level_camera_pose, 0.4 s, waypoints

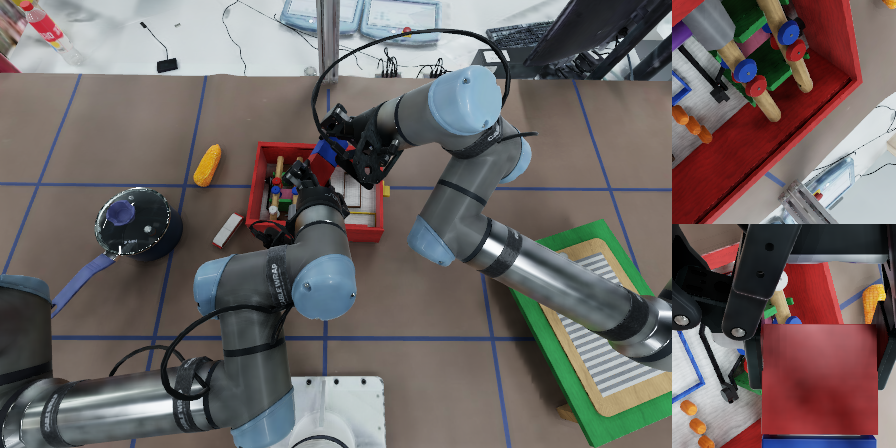R 7 535 374, -51 79 34, -72 -61 33, 62. L -33 545 314, -8 55 83, -72 -61 33, 50. Camera 788, 1 93 36, 100 -1 0
R502634343449579534428439533062 L492636329492555583428439533050

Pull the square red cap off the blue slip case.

R501634344449579534428439533063 L492636329492555583428439533010
